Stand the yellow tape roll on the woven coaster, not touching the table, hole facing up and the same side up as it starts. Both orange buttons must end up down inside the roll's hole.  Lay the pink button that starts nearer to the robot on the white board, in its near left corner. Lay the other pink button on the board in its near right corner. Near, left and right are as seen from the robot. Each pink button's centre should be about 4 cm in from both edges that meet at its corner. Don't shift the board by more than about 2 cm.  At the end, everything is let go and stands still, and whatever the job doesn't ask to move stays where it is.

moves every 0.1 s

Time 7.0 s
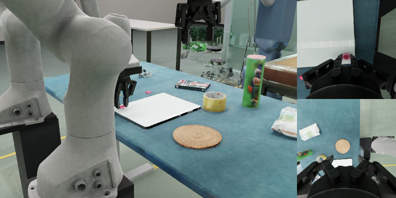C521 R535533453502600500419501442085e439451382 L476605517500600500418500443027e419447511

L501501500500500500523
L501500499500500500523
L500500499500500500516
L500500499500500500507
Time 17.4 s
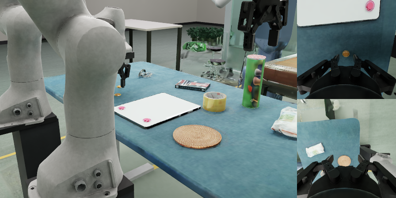C521 R565531417502600500419501442085e450446387 L468602563499600499418499443050e416447522

L501517500
L502514500
L502510501
L501507501
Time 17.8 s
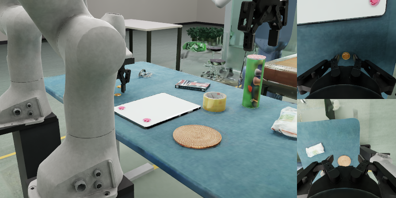C521 R565531417502600500419501442085e450446387 L468607563500600499418499443050e421450526

L501503500500500500460
L501501500500500500460
L501501500500500500460
L500501500500500500462
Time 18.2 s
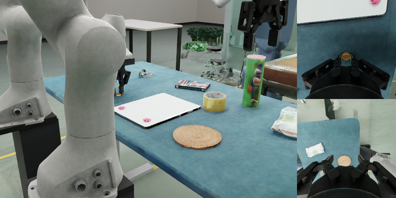C521 R565531417502600500419501442085e450446387 L468607563500600499418499443028e421450526

L500501500500500500472
L500501500500500500474
L500501500500500500474
L500493500500500500474
L500485500
L504473494
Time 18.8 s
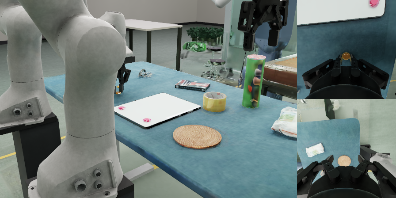C521 R565531417502600500419501442085e450446387 L469604563500600500418499443026e419449524

L507468488
L518474472
L527482461
L534491451
